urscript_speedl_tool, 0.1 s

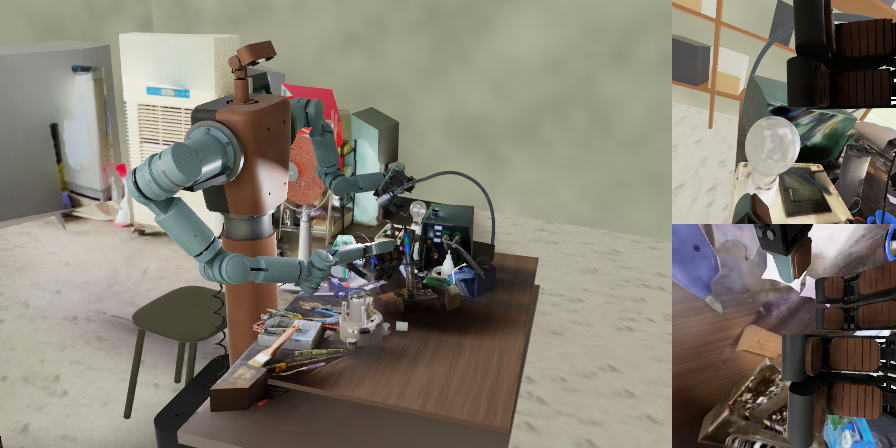R 118 821 1776, 11 97 -19, -89 1 -46, 20, tips -72 -78 103, -72 -107 109, -50 -119 107, -14 -82 62, 5 -92 53. L 233 698 2079, 76 60 -25, 1 -40 -92, 147, tips -81 47 121, -118 210 87, -92 222 82, -12 82 61, 8 92 53. Camera 842, 0 34 94, 100 0 0

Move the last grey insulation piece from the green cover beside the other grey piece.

speedl(in_tool([0.003, -0.001, -0.005, 0.00, 0.00, 0.00]), a=5) # right
rq_move(210) # right
set_thumb([0.000, 0.000, 0.000]) # right
set_index([0.000, 0.000, 0.000]) # right
set_middle([0.000, 0.000, 0.000]) # right
set_ring([0.000, 0.000, 0.000]) # right
set_little([0.000, 0.000, 0.000]) # right
speedl(in_tool([0.000, 0.000, 0.000, 0.00, 0.00, 0.00]), a=5) # left
rq_move(1) # left
set_thumb([0.000, 0.000, 0.000]) # left
set_index([0.000, 0.000, 0.000]) # left
set_middle([0.000, 0.000, 0.000]) # left
set_ring([0.000, 0.000, 0.000]) # left
set_little([0.000, 0.000, 0.000]) # left
